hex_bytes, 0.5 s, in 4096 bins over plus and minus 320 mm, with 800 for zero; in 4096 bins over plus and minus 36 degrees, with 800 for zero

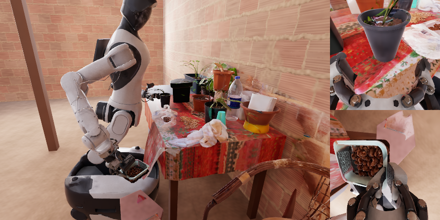R -198 608 724, 46 89 3, -59 33 -74, 2. L -67 478 1618, 87 11 -47, -48 0 -88, 120. Camera 549, 0 34 94, 100 0 0

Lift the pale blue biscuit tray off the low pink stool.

97462F5ED93B6F9526FFF83A7FB7F47FA7FD808023
